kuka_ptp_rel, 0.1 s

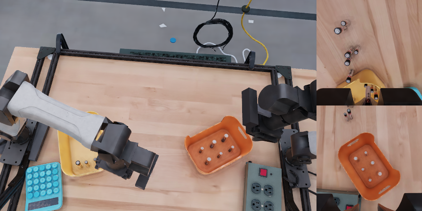R joints -7 55 61 -68 0 0, 6 -280 194, 1 45 -89, 100 -3 0, 33. L joints -10 115 101 -79 0 2, -90 146 136, 2 5 -100, -95 32 0, 7. Camera -307 -7 967, 44 1 -90, 7 -100 2

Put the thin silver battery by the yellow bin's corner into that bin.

R: GRIP(32.1)
L: PTP_REL {A1 1.04, A2 -2.81, A3 -4.13, A4 1.40, A5 0.06, A6 -1.37}
L: GRIP(0.0)
